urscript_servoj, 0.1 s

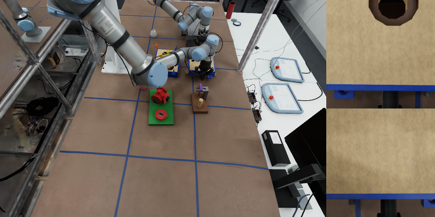R joints 48 -39 62 -81 122 -38, 661 -185 67, 0 -1 -100, 100 -1 0, 22. L joints -48 -143 -59 -103 -123 38, 665 176 66, -1 0 -100, -100 1 1, 22. Camera 421 -1147 986, -3 58 -82, 100 6 1
servoj([0.8421, -0.6832, 1.0745, -1.4151, 2.1304, -0.6709]) # right
rq_move(191) # right
servoj([-0.8385, -2.4949, -1.0365, -1.7917, -2.1407, 0.6555]) # left
rq_move(191) # left

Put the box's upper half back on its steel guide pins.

servoj([0.8605, -0.6887, 1.1326, -1.4735, 2.1417, -0.6884]) # right
rq_move(255) # right
servoj([-0.8577, -2.4883, -1.0974, -1.7321, -2.1539, 0.6734]) # left
rq_move(255) # left
